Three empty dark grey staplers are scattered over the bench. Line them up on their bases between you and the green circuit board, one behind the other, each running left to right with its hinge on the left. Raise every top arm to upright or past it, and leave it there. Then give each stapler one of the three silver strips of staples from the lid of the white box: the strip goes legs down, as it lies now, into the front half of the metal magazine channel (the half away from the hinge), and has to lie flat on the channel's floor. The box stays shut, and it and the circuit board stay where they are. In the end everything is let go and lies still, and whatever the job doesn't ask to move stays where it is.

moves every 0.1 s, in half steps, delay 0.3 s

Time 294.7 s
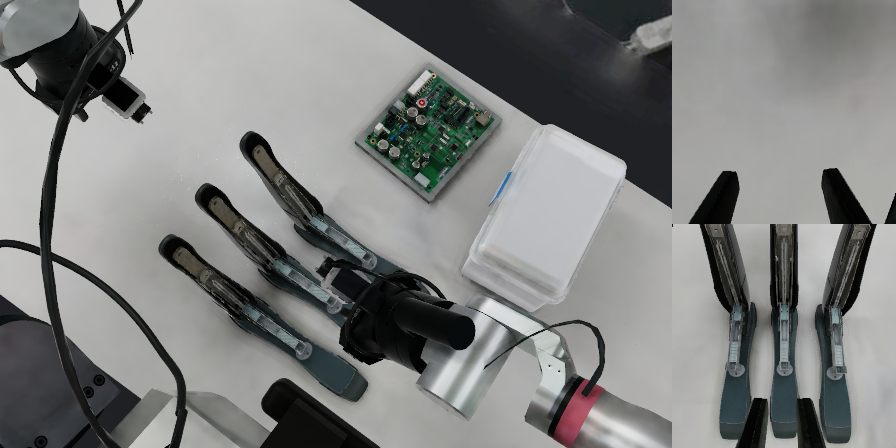C574 R508732290453582533557500582020e581655230 L417720363500600500443500418059e392625313

hold
hold
hold
hold
hold
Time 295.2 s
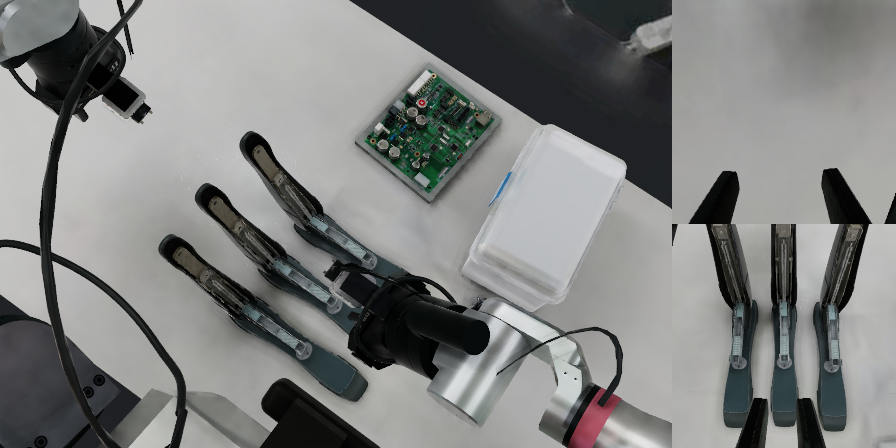C574 R510729289453582533557500582020e583653228 L417720363500600500443500418059e392625313

hold
hold
hold
hold
hold
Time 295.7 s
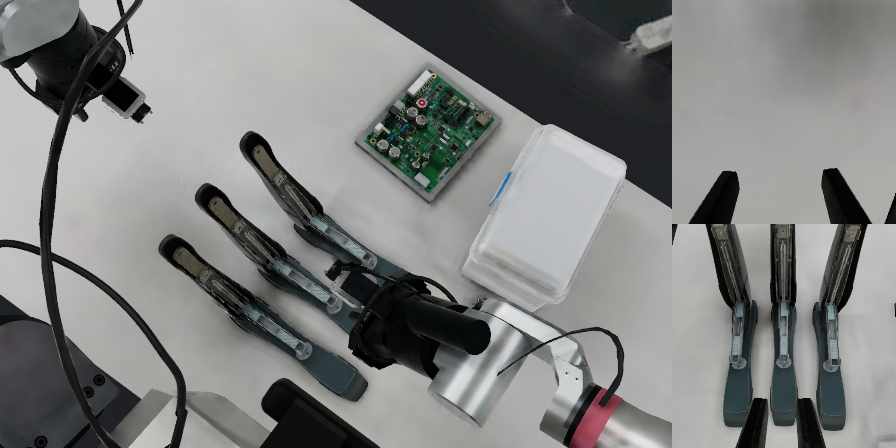C574 R510729289453582533557500582020e583652228 L417720363500600500443500418059e392625313

hold
hold
hold
hold
hold
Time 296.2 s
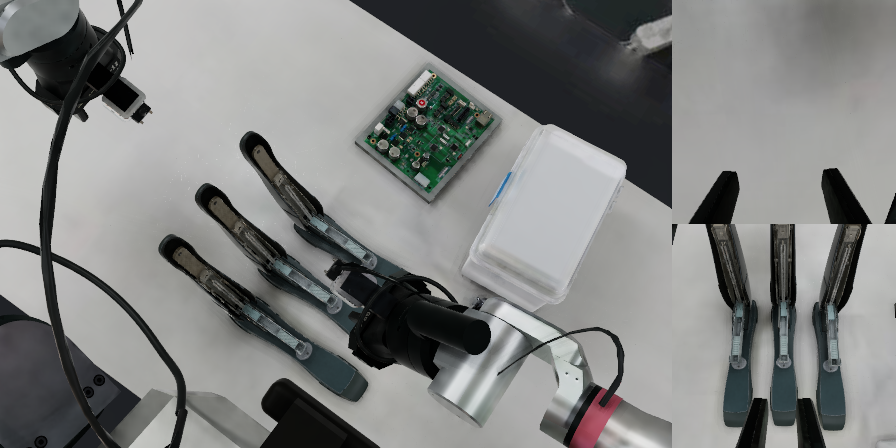C574 R510729289453582533557500582020e583652228 L417720363500600500443500418059e392625313

done
